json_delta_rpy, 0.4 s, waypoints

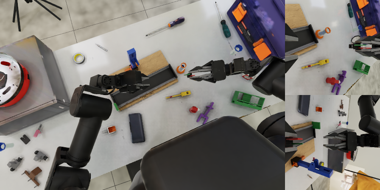R 280 -225 236, 28 91 -30, 96 -24 17, 18. L 330 -29 213, -8 -76 -64, -95 25 -17, 24. Camera 158 49 893, 18 -7 -98, -36 -93 0

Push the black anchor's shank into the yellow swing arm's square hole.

{"right": {"position": {"x": -15.6, "y": -64.4, "z": -1.8}, "rotation": {"roll": -0.6, "pitch": 0.5, "yaw": -0.5}, "grip": 0.00}, "left": {"position": {"x": -24.3, "y": -15.9, "z": -30.5}, "rotation": {"roll": -2.4, "pitch": 4.0, "yaw": 2.1}, "grip": 0.36}}
